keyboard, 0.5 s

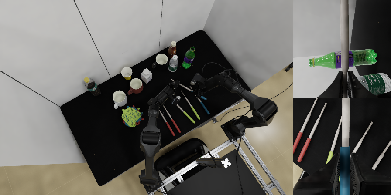R 276 1180 394, -44 90 -4, 49 28 82, 13. L 172 1186 455, 66 24 71, -16 97 -17, 5. Camera 1362, -1 96 29, 100 1 0

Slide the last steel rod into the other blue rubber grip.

R> f1 x2 L> x3
